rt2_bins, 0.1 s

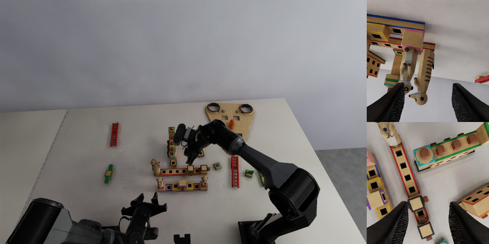R 297 -51 201, 22 34 -91, 93 -35 10, 42. L 136 114 118, 80 -7 -60, -1 99 -13, 50. Camera -96 -35 887, 62 0 -79, -3 -100 -3

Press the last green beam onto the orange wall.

0 131 121 126 128 128 123 150 128 128 128 128 128 128 129
